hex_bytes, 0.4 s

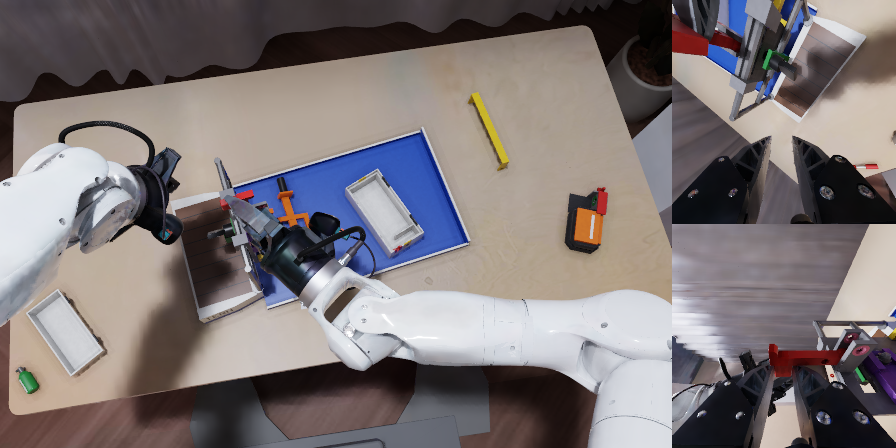R -146 749 272, -74 0 68, -1 100 0, 20. L -257 781 307, 7 93 37, -65 32 -69, 22. Camera 999, 0 95 32, 100 0 0

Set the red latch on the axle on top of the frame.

78882D8396ED80162DFFF800800800800800800BF6
